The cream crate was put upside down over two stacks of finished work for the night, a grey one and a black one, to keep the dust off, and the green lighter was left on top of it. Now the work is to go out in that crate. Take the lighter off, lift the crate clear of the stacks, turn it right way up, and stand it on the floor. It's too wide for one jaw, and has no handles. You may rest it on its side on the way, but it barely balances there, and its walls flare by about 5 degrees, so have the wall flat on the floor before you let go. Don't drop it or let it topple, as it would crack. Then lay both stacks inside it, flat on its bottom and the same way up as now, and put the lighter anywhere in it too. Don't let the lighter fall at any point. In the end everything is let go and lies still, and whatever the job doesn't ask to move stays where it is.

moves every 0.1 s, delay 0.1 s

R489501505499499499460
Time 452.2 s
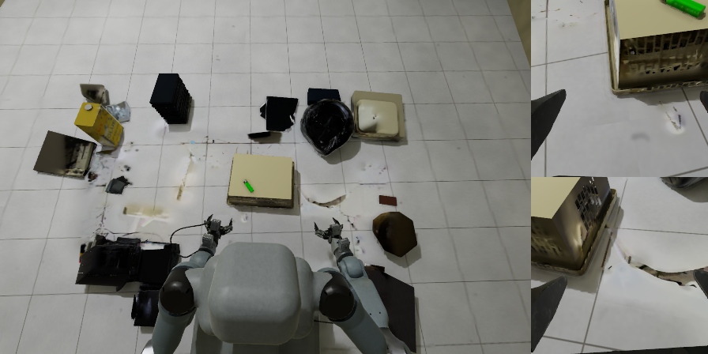C571 R584816300482558579597499523102e608720167 L447815300514561578598501481101e419736163

R478502510498497499460
R455500520497494498460
R441502527495493497477
R430498532495492498489
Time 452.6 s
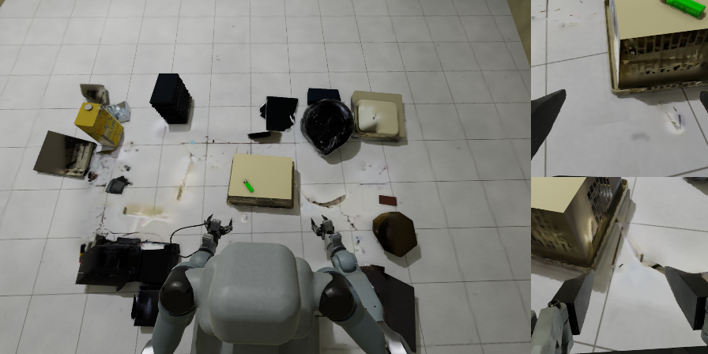C571 R573819304481564574596497527058e608727172 L447815300514561578598501481101e419736163

R431498533496492497500
R430498534496492498500
R430499533495491498500
R431499534495491497500e494540573
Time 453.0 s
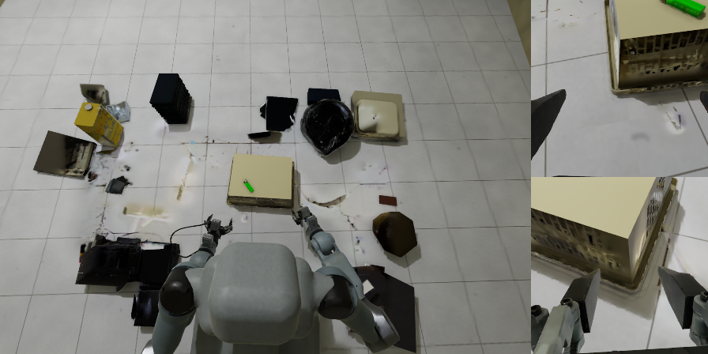C571 R546821316476572565592496539051e606745191 L447815300514561578598501481101e419736163

R432501534495492497500e523514610
R433502532496491496500
R437504532496490494500
R435504531495490494500e483488618
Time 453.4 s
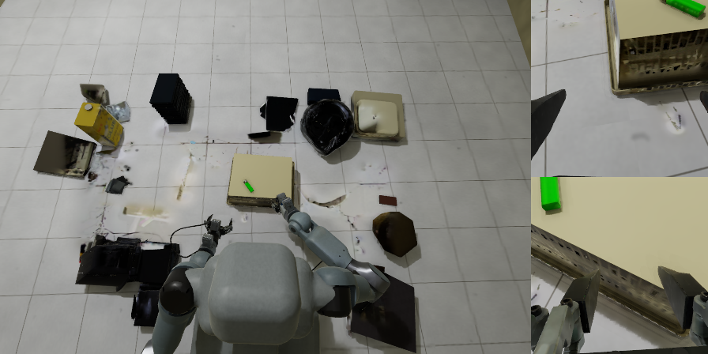C571 R519822329472578555588498548051e609753229 L447815300514561578598501481101e419736163

R437503535496490494500e469483609
R442502535497491495500
R447504532496493495500
R463504523497495496500e464480555
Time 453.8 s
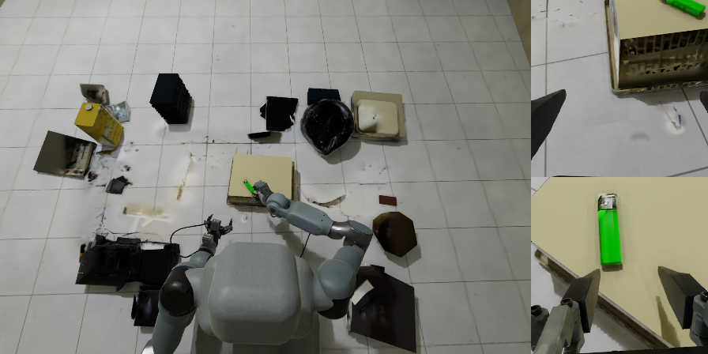C571 R493824341469584544581498559051e599748268 L447815300514561578598501481101e419736163

R479501519499497496500e476483536
R494503510
R498501504
R502502501
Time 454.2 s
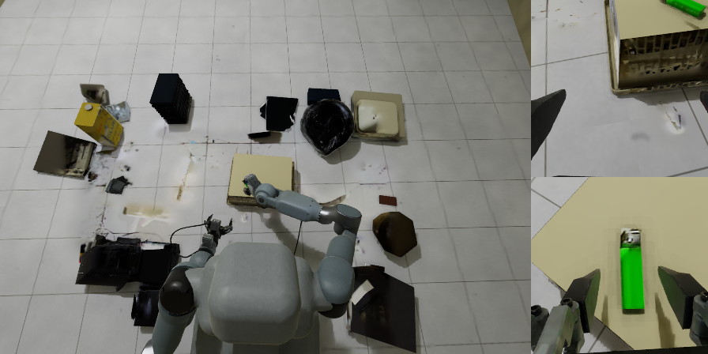C571 R484825347471586541578497562051e589743283 L447815300514561578598501481101e419736163

hold
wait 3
R500503500
R500507500
R499513500e498491509
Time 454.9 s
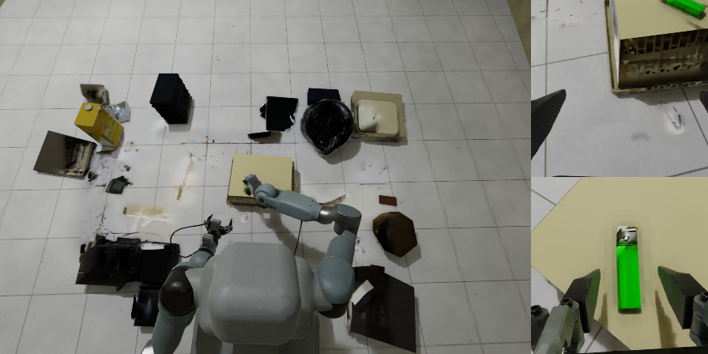C571 R485826347472586541579496562051e589743283 L447815300514561578598501481101e419736163

R498518499500501501500e496490512
R500514501
R500510499
R498503500500500500460e497488512
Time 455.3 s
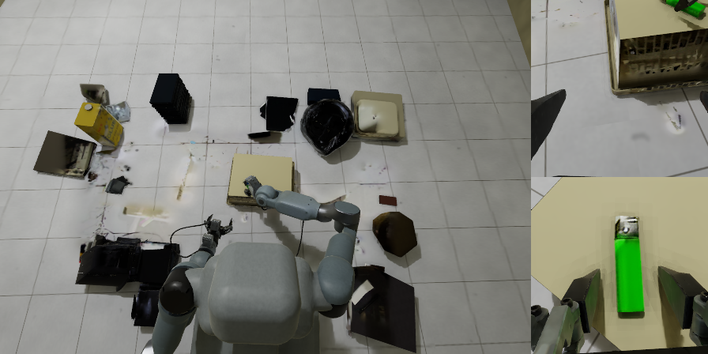C571 R485831347471586542579497561051e588740286 L447815300514561578598501481101e419736163

R498501499500500500460e498483515
R500498501501500499461
R500499500500500500479
R498499499500499500479
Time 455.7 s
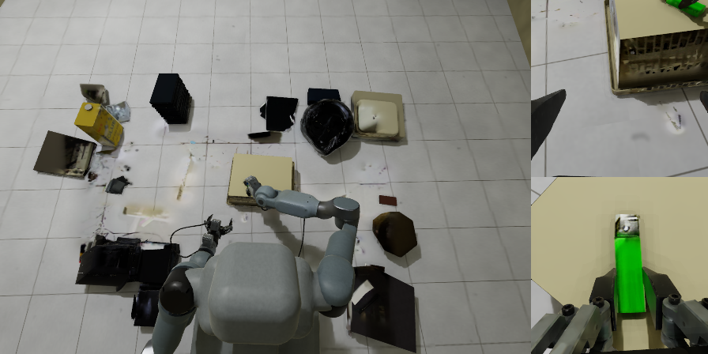C571 R485832347472586542580496560022e588737289 L447815300514561578598501481101e419736163

R498499499500499500479
hold
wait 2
R499489499
R500479499
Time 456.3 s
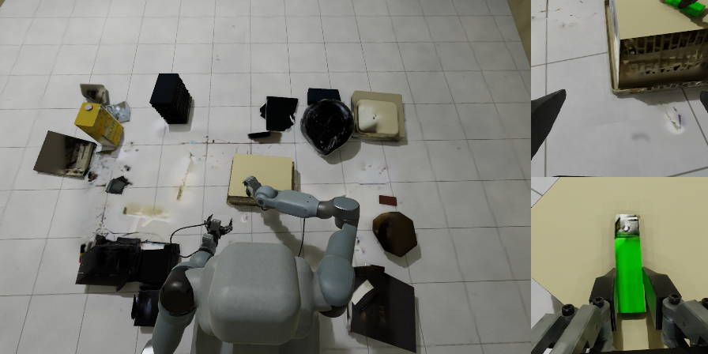C571 R484831347472586542579496561022e589736289 L447815300514561578598501481101e419736163

R518476494500505501490
R536481486501510501490e532484493
R552492474500514500490e541487483
R560498468500514499490
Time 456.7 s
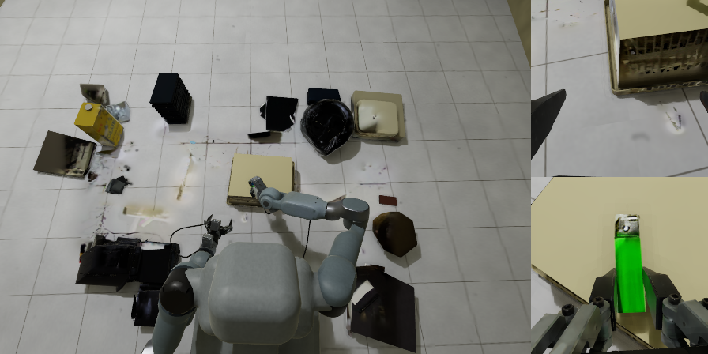C571 R494824343476586545585497552022e597732286 L447815300514561578598501481101e419736163

R564503464499515500490
R563503463499516501490
R561505465499515500490
R560508467499514500490e535496453
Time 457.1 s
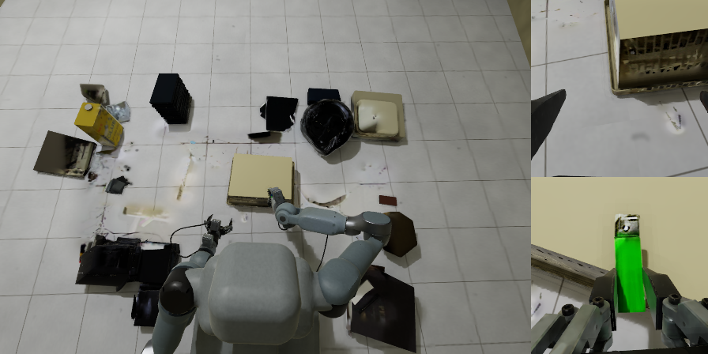C571 R520824330487586549595497531022e614729272 L447815300514561578598501481101e419736163

R557516472499512500490e530496454
R555524475499511500490
R550534480500507500490
R549542483499504499490
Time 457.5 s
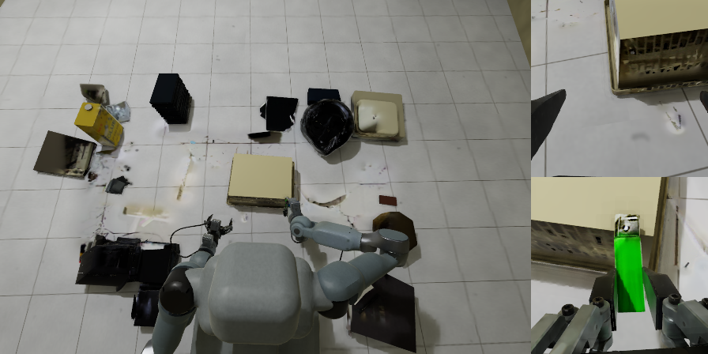C571 R542831319494586551599498515023e625727256 L447815300514561578598501481101e419736163

R550552485498503498490
R550558488499502498490
R541553492e499511485
R537549493e496514487
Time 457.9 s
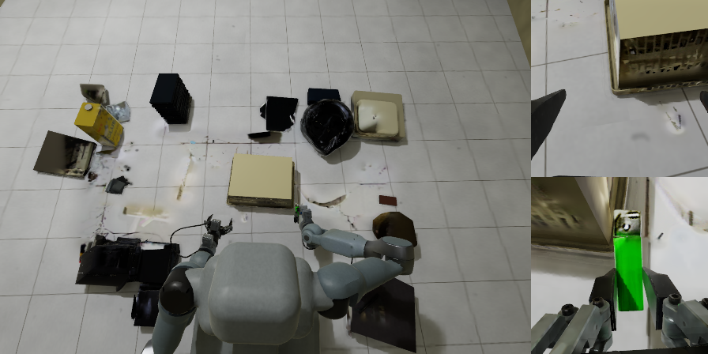C571 R558850314495586551599498513022e627727249 L447815300514561578598501481101e419736163

R522538496
R513530498
R505519500
R504512499
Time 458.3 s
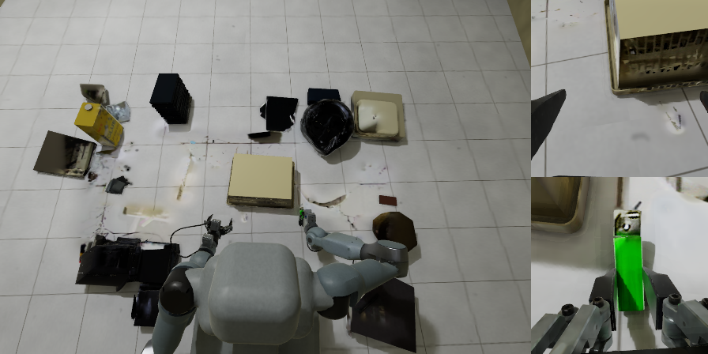C571 R565864312496586551599497512023e625732247 L447815300514561578598501481101e419736163

R503506499500500499523
R504504498499500499523
R503503498499500499519
R502501500500500500507
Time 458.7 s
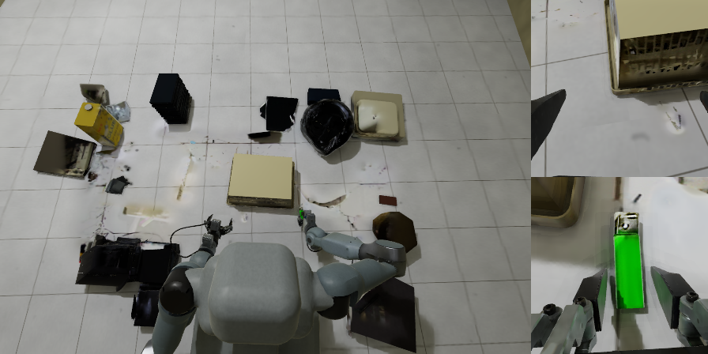C571 R565866312496586550599497512041e624733247 L447815300514561578598501481101e419736163

R502501501
R503501500
R502500500
hold
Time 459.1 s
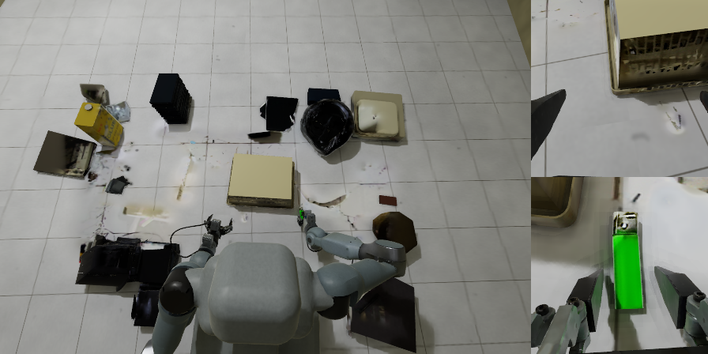C571 R566866312496586550599497512045e624733247 L447815300514561578598501481101e419736163

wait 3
R500491500
R500481500
R494473502501496504540 L500508504498505497500
R487470503502491508540 L500515508497510495500e470507520
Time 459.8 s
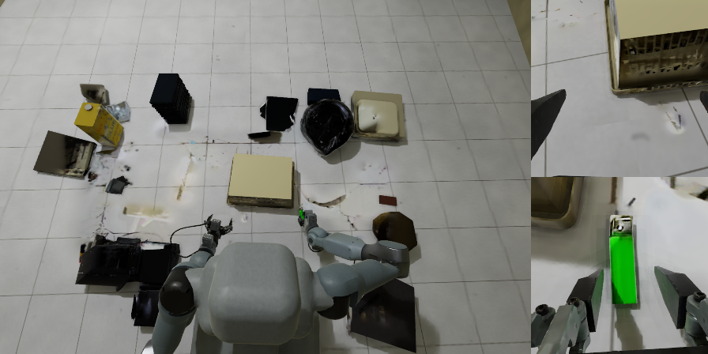C571 R566862312495586550599498514051e627730246 L448816300516562577598500479101e416737165

R482479503504484514540 L493529517494518493500e450515541
R476489502504479519527 L494540522492525489500
R483496502504479519515 L486544528492527489500
R485496505505479519506 L487546527491527488500
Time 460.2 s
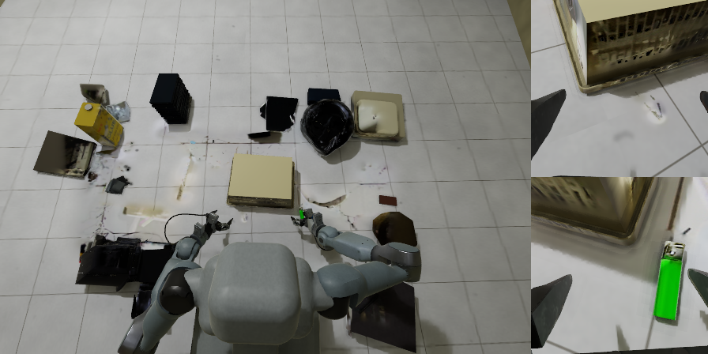C571 R555853312461578550590520539097e630723244 L449828307548564561586482452101e400743183

R486498507505480516500e492514505 L488545528491524490500
R485499510505482515500e486522509 L490544528492522491500
R485501517503488511500 L498536528494516493500
R488506522502493506500 L501531530495510496500
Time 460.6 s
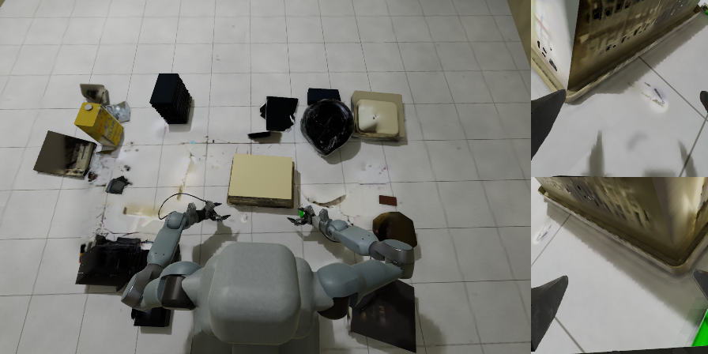C571 R546851314431561539568536564101e627728247 L447844319574559531559463429101e392753217

R486504527502497503500 L512521527498505497500
R487505528 L514515527
R491504521 L512510517
R493502515 L508505512
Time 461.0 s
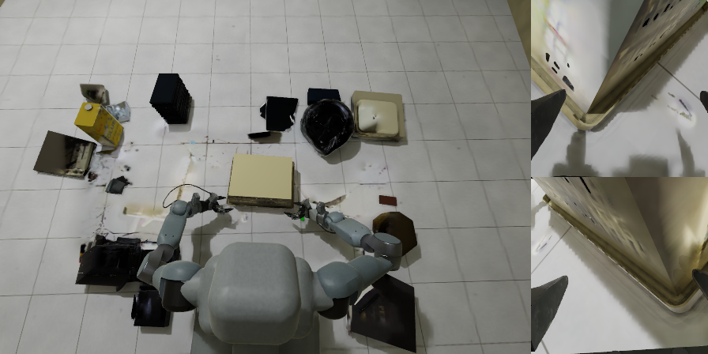C571 R541853323426557537563538568101e621734253 L452853329578557525553459426101e399759235

R498501508 L503503506
R499499504 L502501502
R500500502
hold
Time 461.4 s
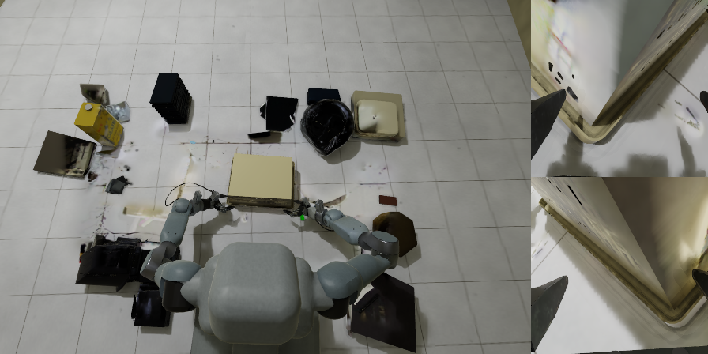C571 R540854326427557537563538568101e620736254 L453854332578557525554459426101e400760238

R499500502
R498499502
hold
hold
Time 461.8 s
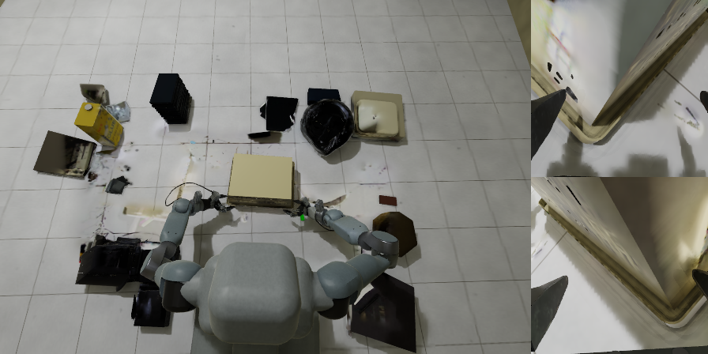C571 R540854326427557537563538568101e620736255 L453854331578557525553459426101e401760238

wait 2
R496500500 L504499499
R492500500 L508499499
R490499499 L508500499
R492499499 L507501498
R493499499 L504502498
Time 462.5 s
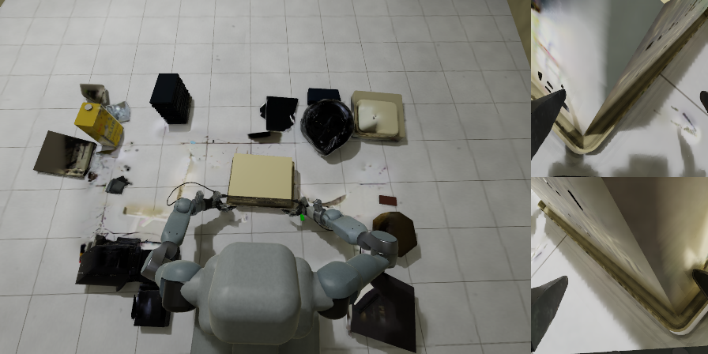C571 R538854326427557537564537567101e619736255 L455853332578557525553459426101e401760238

R492499498 L505501498
R491499498 L506501497
R490499498 L508501497
R489498497 L509501497
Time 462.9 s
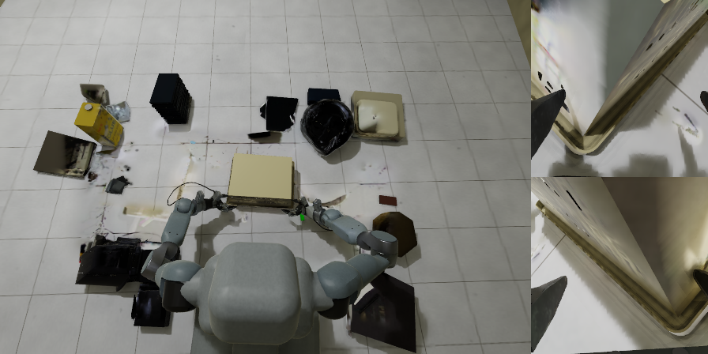C571 R538854327428558538564537567102e619736255 L456853332578558525554460426102e401760237

R488498497 L510500497
R486498496 L511500496
R485498496 L512500495
R485497495500498502500 L512500495
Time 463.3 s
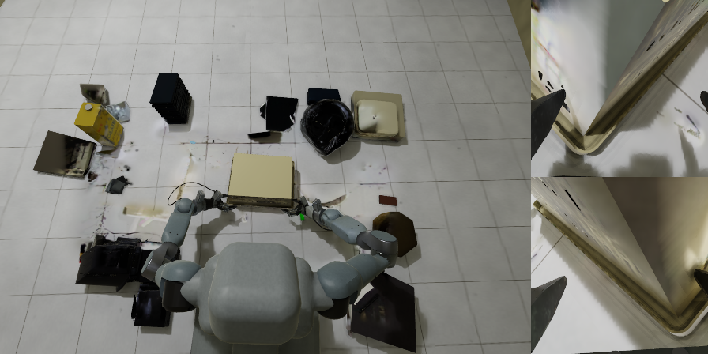C571 R538854328428558538565536567103e619736255 L456854332577558526555460426102e401760237

R486497495499497502500 L512500495
R486497495499497502500 L512500495
R486497495500498502500 L512500495
R485497494 L512499495
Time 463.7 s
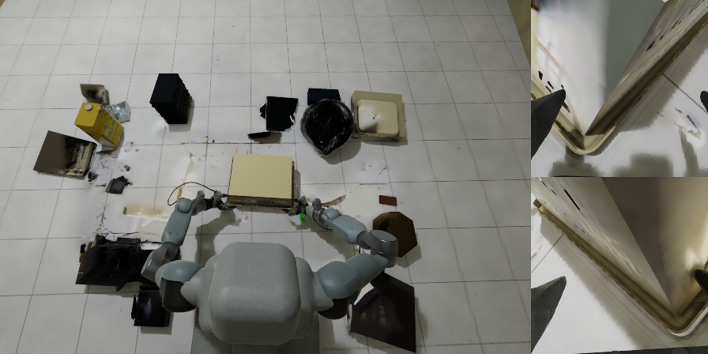C571 R538855328428559538565536567103e619736255 L456854332577558526555460426102e401760237

R485497494500498502500 L511499495
R485496494500498502500 L511499495
R485496494500498503500 L511500495
R486496494500498503500 L511500495
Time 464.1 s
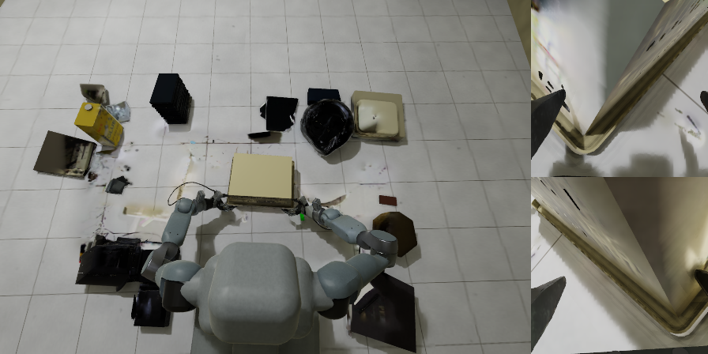C571 R538855328429559538565536567104e619736255 L456854332577559526555460426102e401760237

R486496494500498503500 L511499495
R486496494499498502500 L511499495
R486496494499497502500 L511499495
R486496494500497503500 L511499495
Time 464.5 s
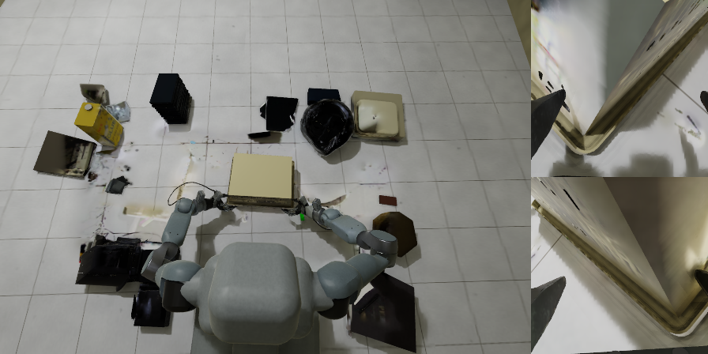C571 R538855328429559538565536566104e619736255 L456854332577559526555460426102e401760237

R486497494500498503500 L511500494
R486497494500498502500 L511499495
R485496494500498502500 L511499495
R485496494500498502500 L511500494
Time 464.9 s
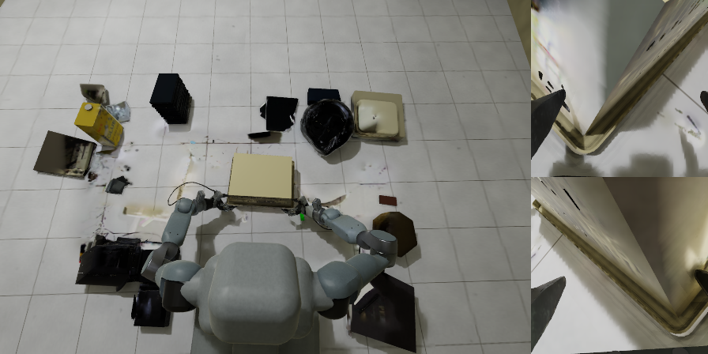C571 R538855328429559538565536567104e619736255 L456854332577559526555460426102e401760237

R486496493500498503500 L511500494
R486496493500498503500 L511499495
R486496494499498502500 L511499495
R486496494499498502500 L511499494
